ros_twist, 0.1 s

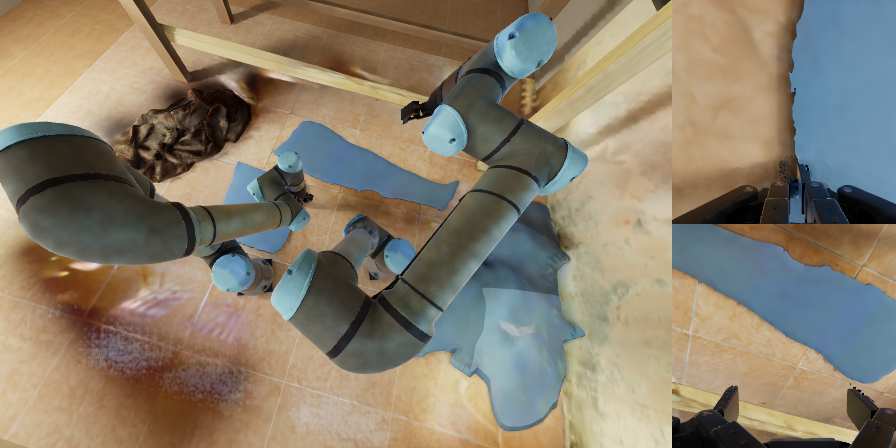R 368 -331 431, 49 -2 -87, 0 100 -2, 88. L 319 67 22, -1 0 -100, 34 94 0, 9. Camera -79 -10 871, 31 -9 -95, -11 -99 6

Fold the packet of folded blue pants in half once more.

right_twist: {linear: {x: 0.000, y: 0.000, z: 0.000}, angular: {x: 0.00, y: 0.00, z: 0.00}}
right_gripper: {position: 0.088}
left_twist: {linear: {x: 0.002, y: 0.023, z: 0.110}, angular: {x: 0.03, y: 0.00, z: 0.00}}
left_gripper: {position: 0.000}
